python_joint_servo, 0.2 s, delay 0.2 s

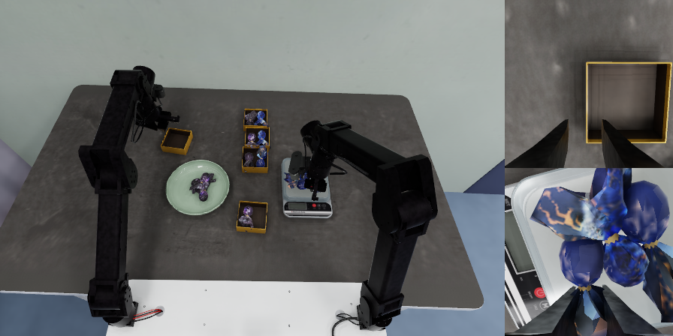R joints 19 110 82 -60 1 -57, 347 -195 52, 0 -1 -100, 97 -25 0, 20. L joints 2 147 151 -79 3 10, 543 301 83, 21 -4 -98, -18 -98 0, 26. Camera -105 -11 827, 55 0 -83, 1 -100 0
right.servo_j([0.340, 1.917, 1.435, -1.044, 0.025, -1.002])
right.gripper.move(0.020)
left.servo_j([0.026, 2.561, 2.636, -1.382, 0.053, 0.179])
left.gripper.move(0.026)

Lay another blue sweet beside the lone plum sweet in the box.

right.servo_j([0.341, 1.922, 1.443, -1.062, 0.018, -0.998])
right.gripper.move(0.002)
left.servo_j([0.027, 2.562, 2.637, -1.381, 0.053, 0.179])
left.gripper.move(0.025)
